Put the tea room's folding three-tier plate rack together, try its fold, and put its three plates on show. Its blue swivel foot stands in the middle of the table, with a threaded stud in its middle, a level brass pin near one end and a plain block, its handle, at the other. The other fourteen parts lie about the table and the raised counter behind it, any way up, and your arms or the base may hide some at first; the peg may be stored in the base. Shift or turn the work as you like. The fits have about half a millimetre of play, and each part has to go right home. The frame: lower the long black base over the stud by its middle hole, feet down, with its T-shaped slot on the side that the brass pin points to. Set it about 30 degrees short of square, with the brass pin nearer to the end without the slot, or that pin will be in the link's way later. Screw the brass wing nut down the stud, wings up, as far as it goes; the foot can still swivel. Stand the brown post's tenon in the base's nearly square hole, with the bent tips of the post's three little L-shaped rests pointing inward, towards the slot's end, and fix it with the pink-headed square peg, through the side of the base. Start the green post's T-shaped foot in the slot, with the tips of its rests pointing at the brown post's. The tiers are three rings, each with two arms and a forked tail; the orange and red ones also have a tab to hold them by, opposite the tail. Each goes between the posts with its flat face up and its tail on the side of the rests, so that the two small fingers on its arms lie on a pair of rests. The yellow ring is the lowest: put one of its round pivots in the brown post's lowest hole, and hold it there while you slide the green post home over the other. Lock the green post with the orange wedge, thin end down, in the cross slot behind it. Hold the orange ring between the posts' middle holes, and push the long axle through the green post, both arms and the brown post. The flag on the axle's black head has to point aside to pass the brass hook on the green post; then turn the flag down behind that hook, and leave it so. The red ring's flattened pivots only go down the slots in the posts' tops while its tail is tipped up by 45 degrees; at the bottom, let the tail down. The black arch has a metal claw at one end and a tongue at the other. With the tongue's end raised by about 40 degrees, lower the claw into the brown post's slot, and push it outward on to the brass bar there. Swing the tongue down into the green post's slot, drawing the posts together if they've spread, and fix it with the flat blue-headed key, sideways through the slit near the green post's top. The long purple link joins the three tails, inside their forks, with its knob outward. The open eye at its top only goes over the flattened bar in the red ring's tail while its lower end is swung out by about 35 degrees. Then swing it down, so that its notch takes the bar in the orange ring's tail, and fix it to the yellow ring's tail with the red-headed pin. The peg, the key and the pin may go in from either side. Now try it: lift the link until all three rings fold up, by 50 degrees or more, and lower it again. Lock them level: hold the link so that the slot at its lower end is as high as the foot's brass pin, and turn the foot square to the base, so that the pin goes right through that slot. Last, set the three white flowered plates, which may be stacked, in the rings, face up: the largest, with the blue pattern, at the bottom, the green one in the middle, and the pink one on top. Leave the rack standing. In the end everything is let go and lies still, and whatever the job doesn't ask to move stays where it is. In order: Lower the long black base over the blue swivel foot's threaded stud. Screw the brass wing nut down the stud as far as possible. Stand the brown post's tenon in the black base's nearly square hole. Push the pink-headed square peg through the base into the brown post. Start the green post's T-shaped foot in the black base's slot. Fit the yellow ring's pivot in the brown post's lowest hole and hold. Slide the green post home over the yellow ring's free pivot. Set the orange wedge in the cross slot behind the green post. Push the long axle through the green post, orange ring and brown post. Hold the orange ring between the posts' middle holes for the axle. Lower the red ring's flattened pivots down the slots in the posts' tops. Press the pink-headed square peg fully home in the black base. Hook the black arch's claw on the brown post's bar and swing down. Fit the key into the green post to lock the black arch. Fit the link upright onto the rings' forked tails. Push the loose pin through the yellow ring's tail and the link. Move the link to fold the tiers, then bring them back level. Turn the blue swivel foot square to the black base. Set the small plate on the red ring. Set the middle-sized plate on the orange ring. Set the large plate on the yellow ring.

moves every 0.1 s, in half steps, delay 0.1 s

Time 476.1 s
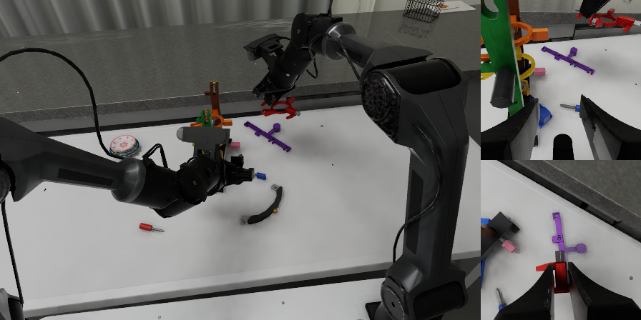C544 R516614418476591534577497563011 L492623376528545585596488475043

L456554488490484517500
L456552486490486517500
L470544484492492513500
L476544483492496513500
L480546482492498513500
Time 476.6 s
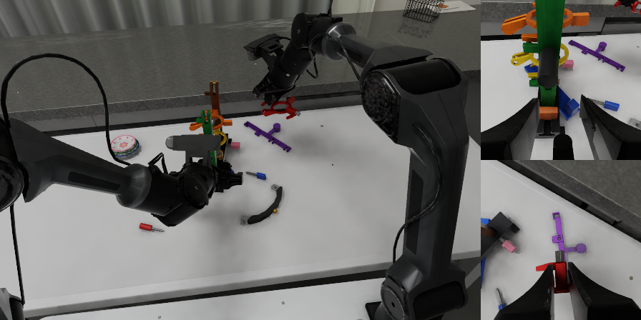C544 R516614418476591534577497563011 L484627377513547587599493489043

L480546482492498513500
L484544482492500513500
L490542483491502511500
L496544484493506509500
L498546484493506509500
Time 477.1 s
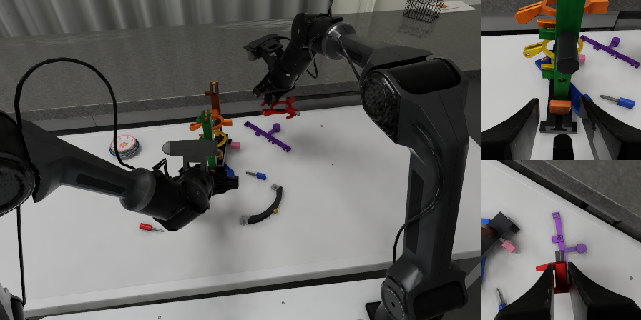C544 R516614418476591534577497563011 L481631376507549587600496494043

L500546484493508507500
L502540484493508507500
L502534486493508507500
L500530486495508507500
L500526486495508507500
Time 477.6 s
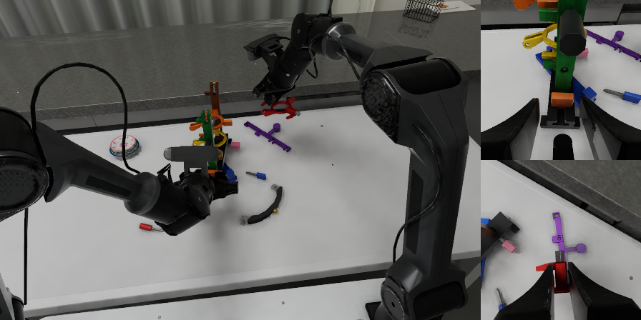C544 R516614418476591534577497563011 L480634376507549587600496494043

L500526486495506507500
L500526486493506507500
L500524486493506507500
L500520486495506507500
L503516490495506505500
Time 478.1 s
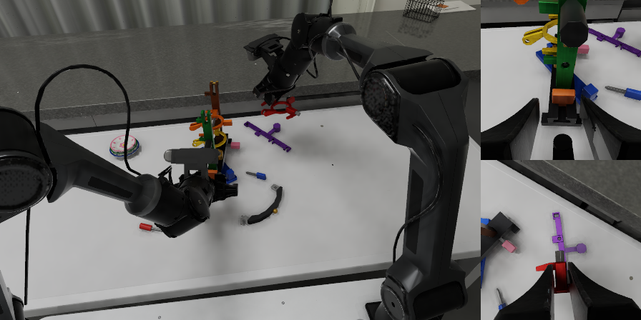C544 R516614418476591534577497563011 L480635375507550586600498493043

L503512494496504502500
L503506496
hold
hold
hold
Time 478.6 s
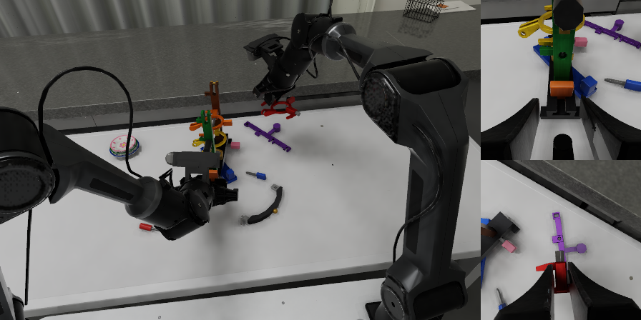C544 R516614418476591534577497563011 L480637374508551585600499491043

hold
L500510514
L501518524
L501516524
L504510528
L504504528503498496500
L506504528503498496500
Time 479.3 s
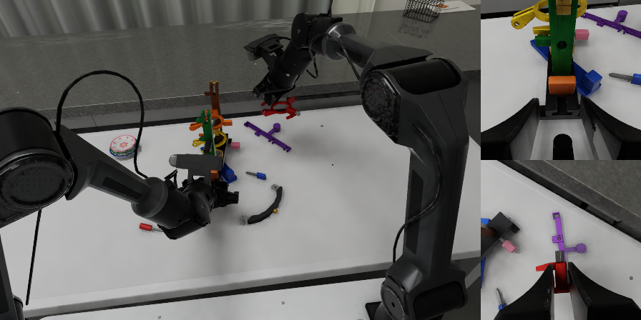C544 R516614418476591534577497563011 L481642377508553585599501489043

L503502526503496496500
L503498520503496496500
L503498520503496494500
L503498522503496494500
L503498526503496494500
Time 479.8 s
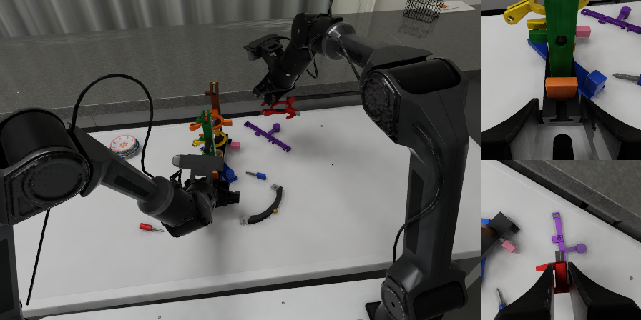C544 R516614418476591534577497563011 L481644379508553585599501489043

L503494522503496496500
L500494514
L499494510
L499494510
L499494510
L497494508
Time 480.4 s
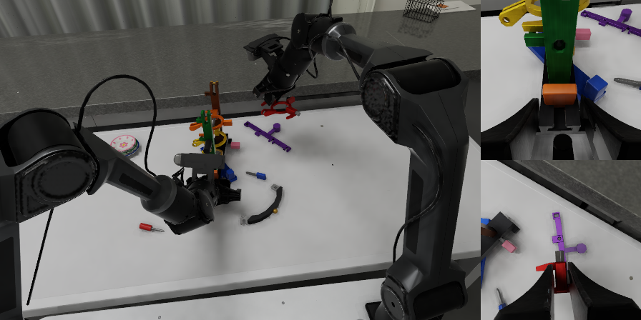C544 R516614418476591534577497563011 L482645381509552585599501490043

L497494506
L499494506
L501494504
L500494502
L500496502
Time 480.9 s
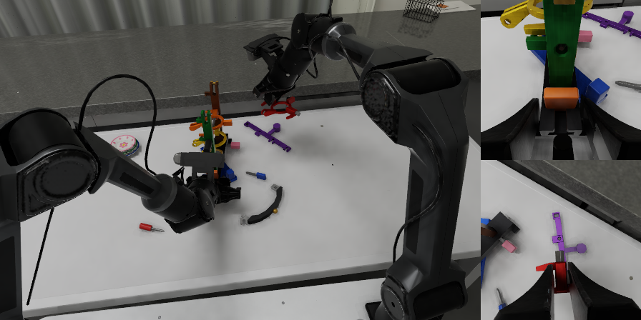C544 R516614418476591534577497563011 L482644382508552585600500490043

L500496502
L500496502
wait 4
L498498500500500500460
L498498500500500500460
L500498500500500500466
L500498500500500500466
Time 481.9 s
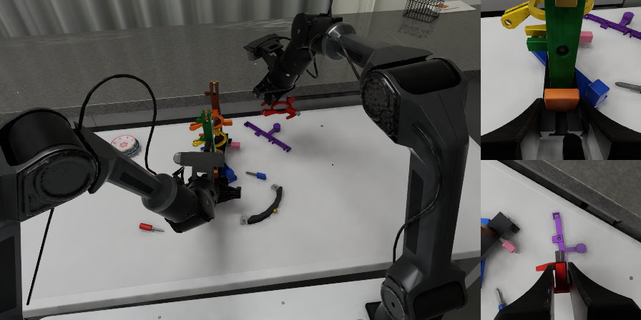C544 R516614418476591534577497563011 L482644382508552585600500491034

L500498500500500500466
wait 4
L496498501500506500490
L494498501500512500490
L490498501500516500490
L492500501502518500490
L494500501502520500490
L496500501502522500490
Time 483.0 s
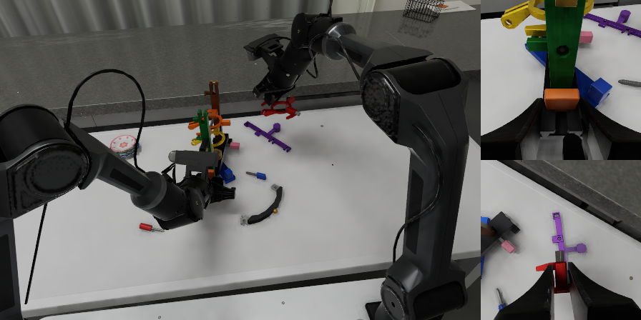C544 R516614418476591534577497563011 L479644382514552584599500484034

L496498501500522500490
L498498500500520500490
L498498500500520500490
L498498500502520500490
L500498500502522498490
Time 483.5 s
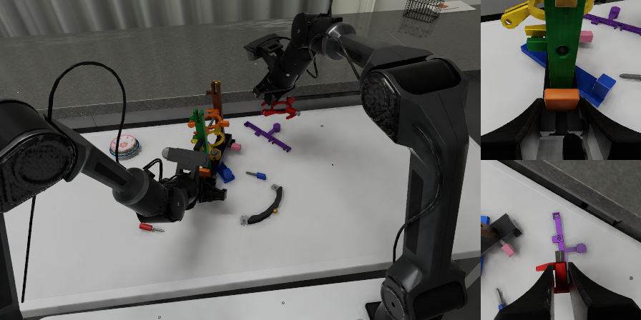C544 R516614418476591534577497563011 L477644383525552582596500471034

L500498500502522498490
L502498498500514498490
L506498497500508498490
L506498497
L506500497
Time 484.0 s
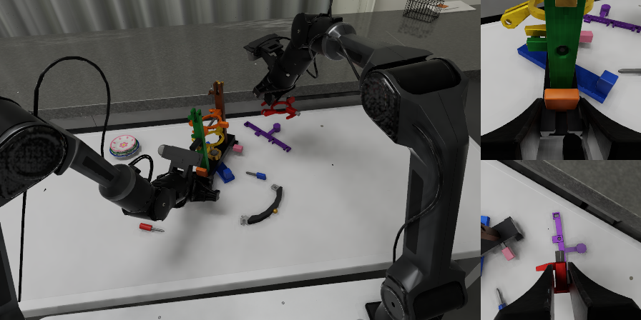C544 R516614418476591534577497563011 L476644383532552579593500463034

L506500497
L506500497
L506498497
L506500497
L504500498
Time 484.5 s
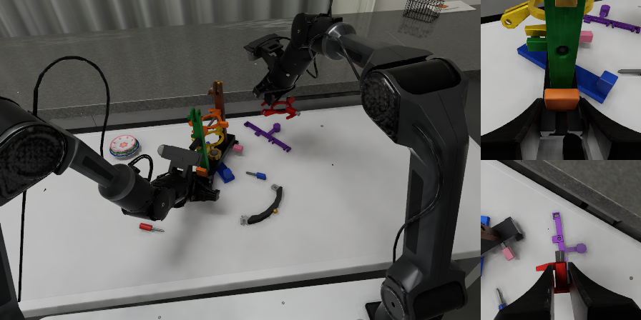C544 R516614418476591534577497563011 L476644383532552579593499463034

L504500498
L504500498
L504500498
L504500498
L504500498
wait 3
L502500500500500500514
L502500500500500500512
L500500500500500500509
L491500505
L491500505
L491500505
L491500505
L493500505
L491494491
L487486477
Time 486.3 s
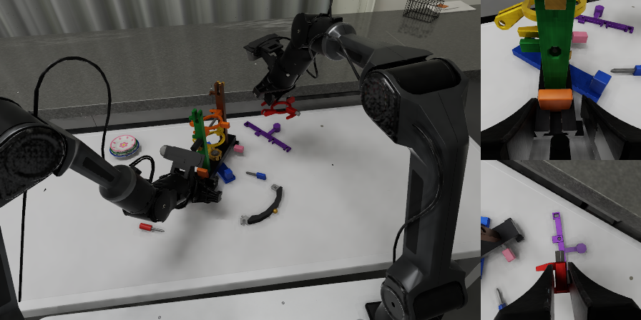C544 R516614418475591534577497563011 L477643382534551579592498461045

R487474510505500505490 L483478466
R475448521511500509490 L483476462500498498500
R465424529516500514490 L486476457
R471436522511500511490 L490486467
R460420519514496516490 L498458468498498488500
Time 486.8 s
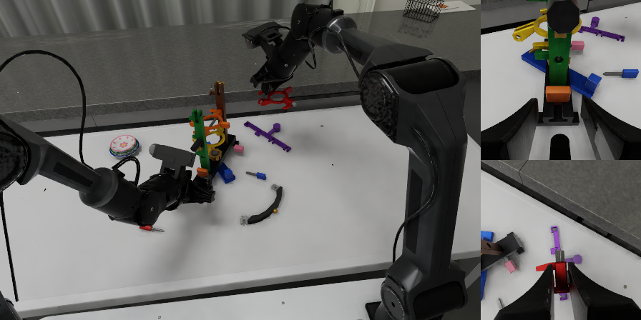C544 R514607422472587540578497562011 L475636377534549580592498462045

R446400521519494520490 L504428465499498476500
R432378517525490525490 L507402459502498466500
R425364510528488527490 L506392457501500460500
R421362496530484526490 L501394462501500458500
R418364488530482526490 L498396466503500457500
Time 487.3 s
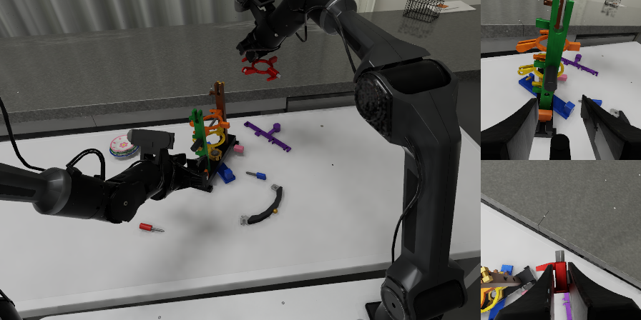C544 R502584427457575551576498565011 L475612371543533584590476463045

R414368477532478528490 L491402481505498461500
R411368467534474528490 L489406495509496461500
R408368458536472530490 L485408512511494462500
R407360450538472531490 L483404526515494462500
R407360437541474533490 L481396543521492463500
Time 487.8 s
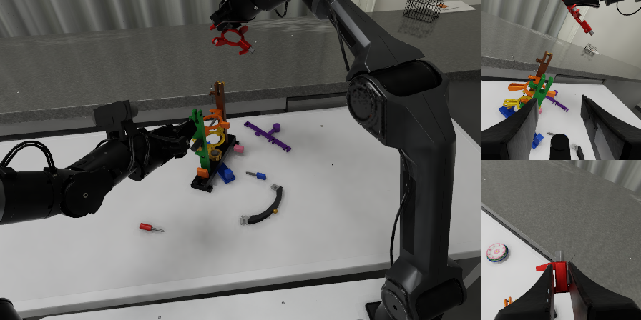C544 R487567423440560553565497576011 L473591369547515587582456463045

R408358429543474535490 L481392553525492462500
R420372428541478533490 L485402552526496466500
R430394430534482530490 L488416550522498471500
R442414439528486527490 L494436547519500475500
R460432457521490521490 L499460536512500484500
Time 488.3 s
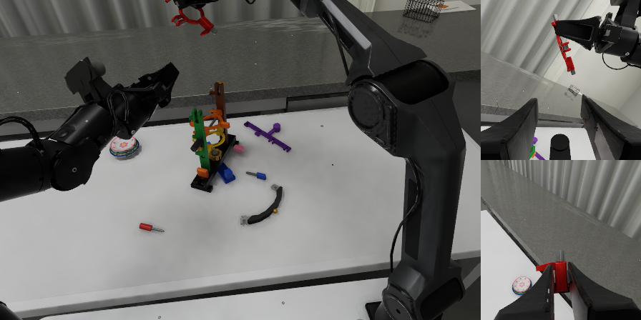C544 R470550411423537552551488585011 L468569378543488589571444458045

R471444463516494518490 L503472536509502489500
R478450467514496516490 L505478540505502491500
R482454468514498516490 L507480539505502491500
R484456470512500517490 L509484535503502492500
R486456474510500515490 L506488531503500492500
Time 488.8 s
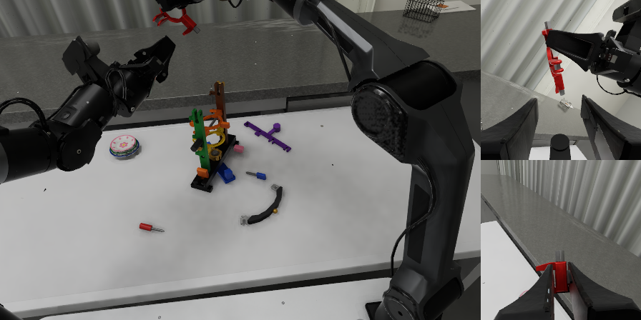C544 R463546405418528550548483586011 L468561384543478588567442453045

R489458477508500515490 L504490530501500494500
R491460479508500513490 L504492528501500494500
R491460479508500513490 L503494526
R491460479508500513490 L505496526501500494500
R493462481508500513490 L505496524
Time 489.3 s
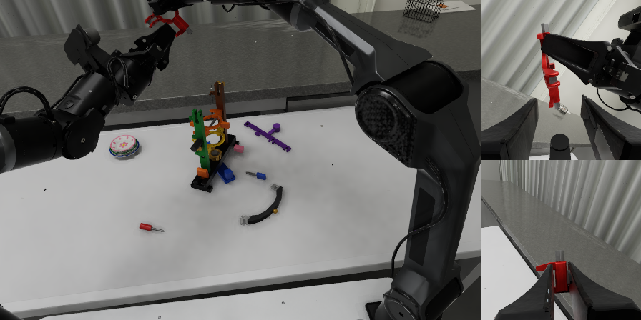C544 R461545403417525551547482586011 L468558386542475587565441452045

R496462482506500511490 L505500520
R500464486506500511490 L502502518
R500464488503500510490 L502506516
R501466490503500510490 L502508514
R501466490503500510490 L502508514
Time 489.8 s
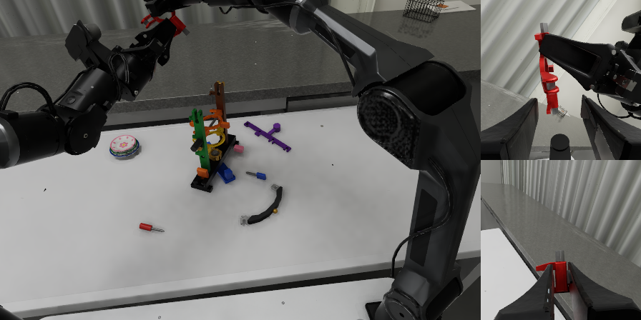C544 R460545402417523550547481586011 L469557388542474587565441451045

R501466490503500510490 L502508514
R501468492503500508490 L501506510
R501476494503500506490 L501500506
R501484496
R500492498
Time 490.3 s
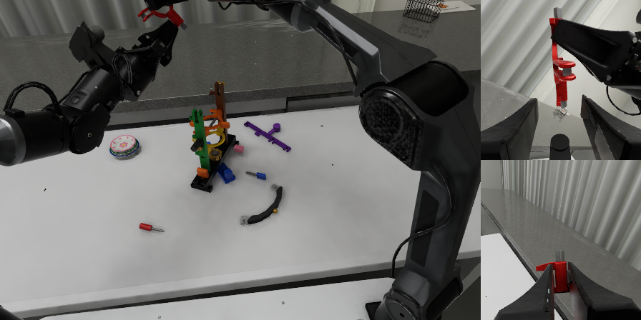C544 R460541401416519551548481586011 L469558389542475587564440452045

hold
hold
hold
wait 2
L506496511499500496500
L511490521499500494500
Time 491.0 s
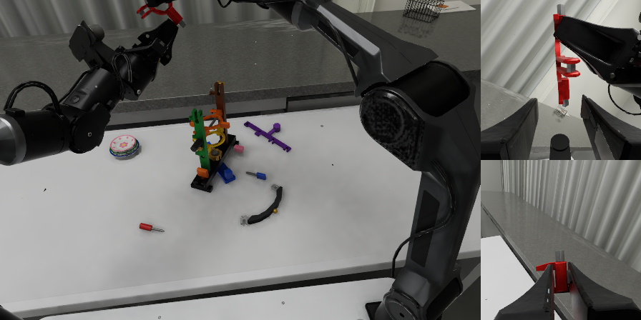C544 R460540400416518551548482586011 L469558390542474587564440452045

L513488524499502492500
L513488521499502492500
L510490515497502494500
L510492513
L509494511498500496500
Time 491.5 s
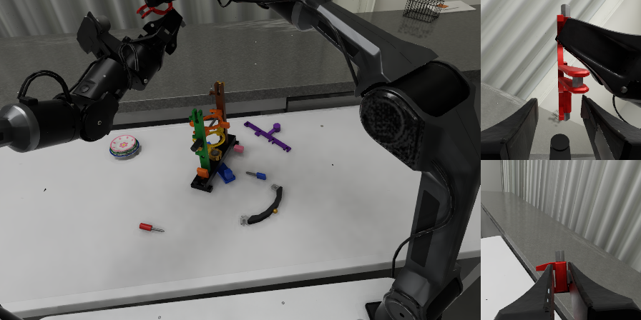C544 R460540400416518551548482586011 L471555394541472587561438451045

L510498513
L512500513496502497500
L511500507
L508500501
L508502497
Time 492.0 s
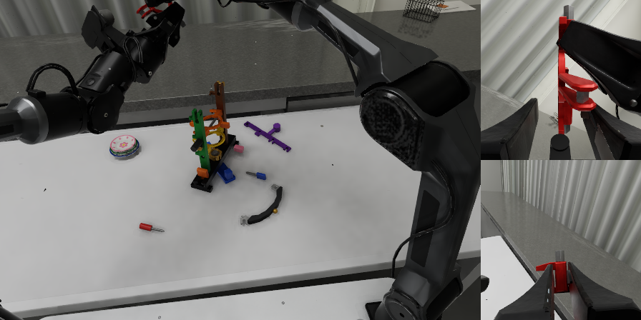C544 R460540400416518551548482586011 L472554397540471587559436452045

L506502497
L506502497
L506502497
L505502495
L503500496
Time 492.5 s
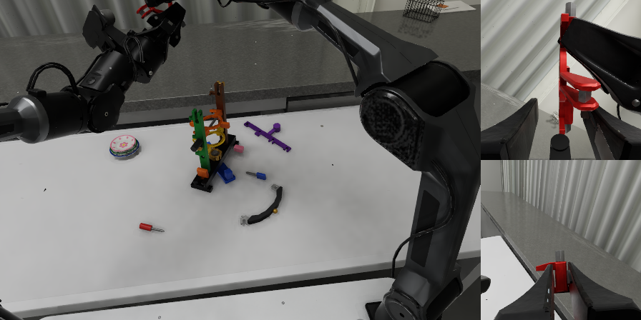C544 R460540400416518551548482586011 L472555398540473587559435453045

L501498496
L501496496
L502496498
L500496498
L498496498
hold
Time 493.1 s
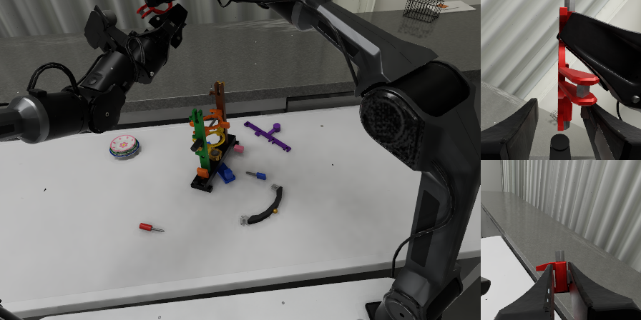C544 R460540400416518551548482586011 L473555397541473587559435452045

hold
hold
hold
L500500500500498500460
L500500500500500500460
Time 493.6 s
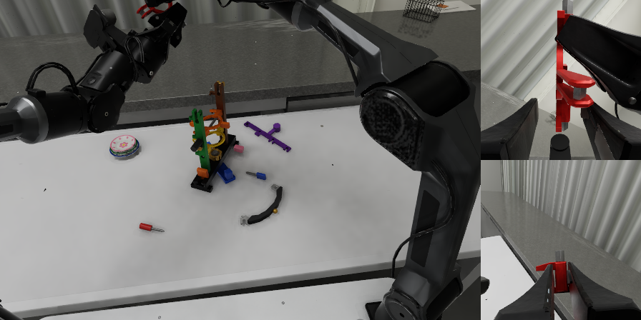C544 R460540400416518551548482586011 L473554397540473587559435452037

L500500500500500500471
L498502502500498500487
L498502502500498500487
L498502502500498500487
hold
hold
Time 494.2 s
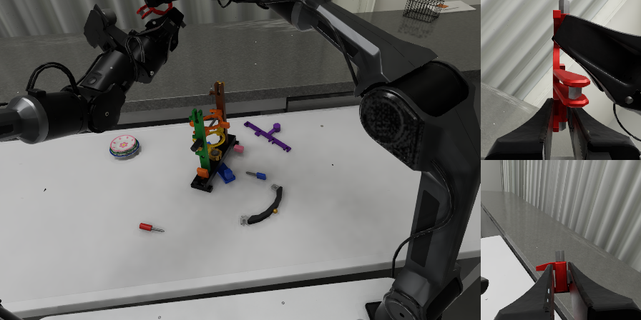C544 R460540400416519551548482586011 L473554397541473587559435452013

hold
hold
R502500500500500500514
R502500500500500500512
R500500500500500500508
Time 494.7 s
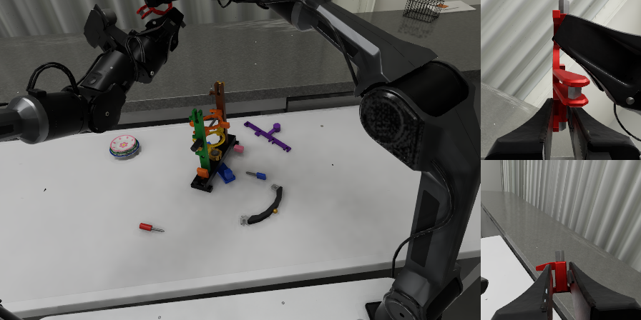C544 R460540400416519551548482586018 L473554397540473587560435452013

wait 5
R513498494
R527496488
R543500474498500498500 L484498486510502513490
R560504468 L468496474521504525490
R560530464491496491500 L465498462524506533490
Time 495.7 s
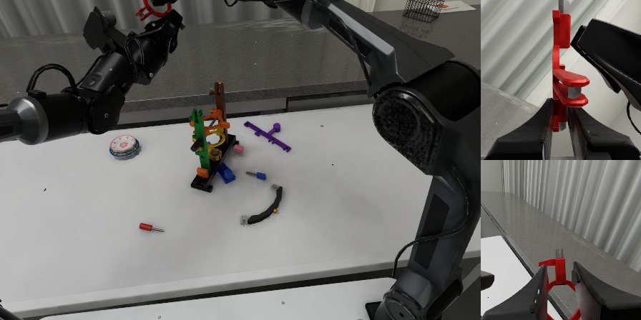C544 R466538397416518552548481585022 L470556396542473587563440451014

R556556463484490484500 L472496457524508531490
R544570466480488482500 L479498460519508526490
R538580465475486481500 L483508464515508524490
R537584461473484481500 L483518464511506525490
R537586457471484482500 L483524464510506527490
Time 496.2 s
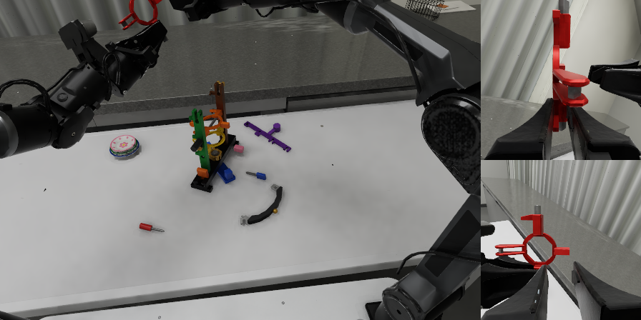C544 R477546389416530545542485589022 L466557388554472579570464439014

R534588451469482482500 L485530466508506527490
R530590448468482484500 L485536466506506528490
R527592446468482484500 L486542468503506526490
R523594445467484482500 L484550470501504526490
R519594441465484482500 L484554470501504526490
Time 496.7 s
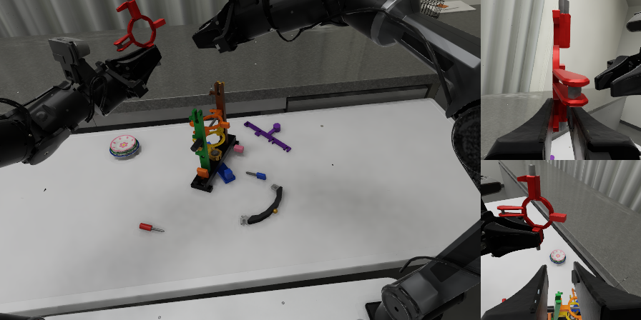C544 R484558380417544534535494594022 L464564381565480573571482432014

R515592442465484482500 L484556472499502526490
R512594438463484481500 L483560474499500526490
R510596436461484479500 L481564476499500526490
R508596434461484481500 L479564479499498526490
R505598433461486479500 L479566479497498527490
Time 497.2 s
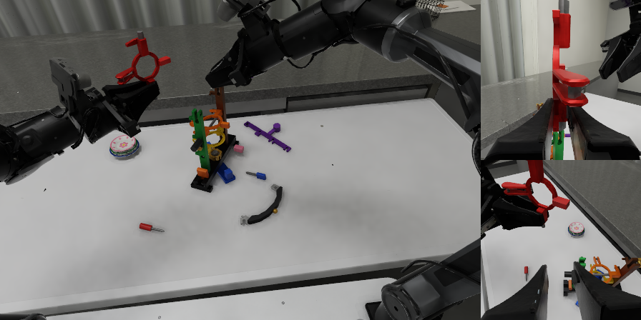C544 R489572369422559519528505596022 L463577371574495567567502426014

R505600429461486477500 L479570477498498529490
R503594429461486477500 L477568481497496527490
R507596429462486475500 L478570483499496526490
R508598424462486473500 L476572483499496526490
R509596426462486473500 L476568485499496524490
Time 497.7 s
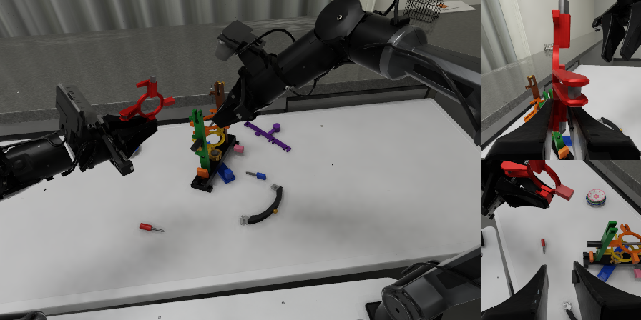C544 R490584359429570508525515596022 L461588363577509563561517422014

R511598426462486471500 L476568485499496526490
R514600424464488470500 L476568487499496526490
R516600423464488468500 L476568487499494526490
R513604426466490470500 L474568489501494526490
R509608430468490472500 L473570491502494528490
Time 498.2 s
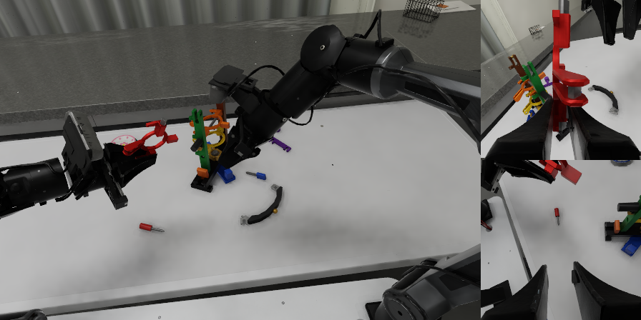C544 R492598347442581494524524594022 L460601354579524557548534419014

R506610435470492474500 L471570496502492528490
R506584451475494479500 L471576492506494533490
R506562465480494484500 L472580487509498537490
R509550475480494486500 L478580485511502539490
R509546477480494486500 L482576484513506539490
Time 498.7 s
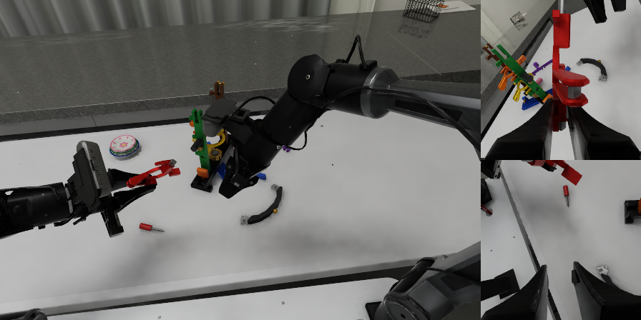C544 R492606342447584491525526593022 L458612348576536553531552420014

R509546475480494486500 L490566487517508536490
R509546475480494488500 L498560488519512534490
R509536477483494490500 L507552493520514530490
R508522481489496493500 L512546498519514526490
R504508487494496497500 L519536504521514521490
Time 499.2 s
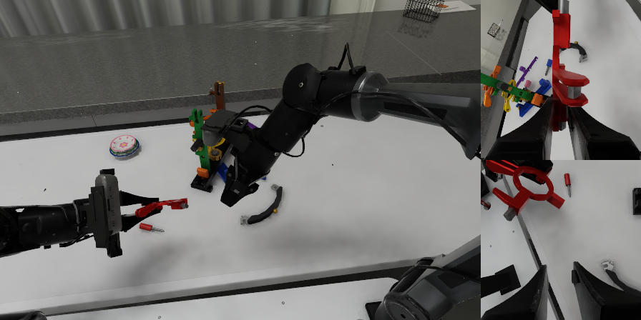C544 R493611340450586485525530592022 L461619343577542548506570429014

R501502492 L525532507523514519490
R499500496 L534526510524516517490
L540522511526516515490
L548516514528514513490
L551510520528510511490
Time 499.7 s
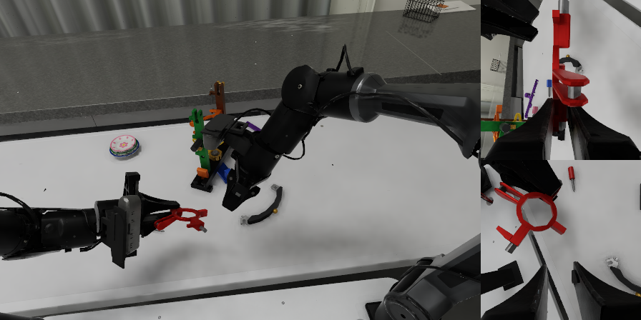C544 R493612339452586483524532592022 L472620341583539540483586451014

L539510523519504508490
L531512520513500506490
L526514517509498507490
L524514515507498505490
L520516516505496505490
